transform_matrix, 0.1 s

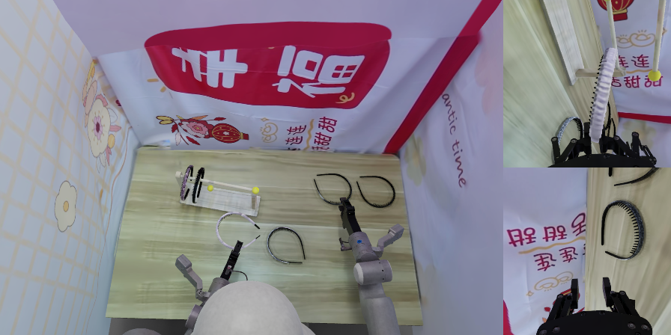R 455 -275 132, 89 14 -44, -44 -6 -90, 31. L 312 58 123, 86 -28 -43, 37 -24 90, 8. Camera 60 4 1258, 42 2 -91, 3 -100 0
right matrix: 0.151 -0.436 0.887 0.455 -0.989 -0.062 0.138 -0.275 -0.005 -0.898 -0.440 0.132; gripper: 0.031
left matrix: 0.350 0.368 0.861 0.312 0.931 -0.237 -0.277 0.058 0.102 0.899 -0.425 0.123; gripper: 0.008

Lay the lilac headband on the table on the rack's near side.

right matrix: 0.149 -0.436 0.887 0.455 -0.989 -0.060 0.137 -0.275 -0.006 -0.898 -0.440 0.132
left matrix: 0.304 0.502 0.810 0.305 0.950 -0.104 -0.293 0.054 -0.063 0.859 -0.508 0.082; gripper: 0.000
